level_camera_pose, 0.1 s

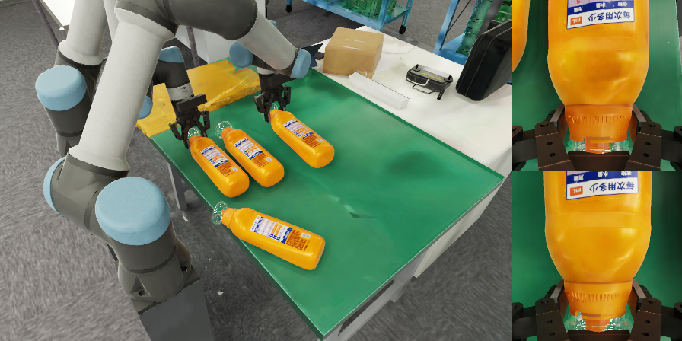R 66 720 1009, 14 96 -23, -84 0 -55, 50. L -198 762 922, 22 93 -30, -81 0 -58, 50. Camera 801, 0 70 72, 100 0 0
R517680502514596477416500445050 L451690480522593470419500442050

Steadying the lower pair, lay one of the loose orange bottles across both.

R517672503515596478416500445011 L451690480522593470419500442011
